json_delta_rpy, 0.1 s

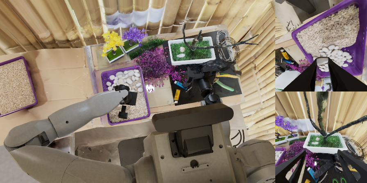R 443 -246 210, 94 0 -34, -1 -100 -1, 89. L 358 118 105, 3 -15 -99, 34 93 -13, 29. Camera 103 138 1365, 23 -6 -97, -17 -98 2

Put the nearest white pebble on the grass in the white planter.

{"left": {"position": {"x": 10.3, "y": -9.9, "z": 8.3}, "rotation": {"roll": -0.5, "pitch": -0.8, "yaw": -3.0}, "grip": 0.00}}
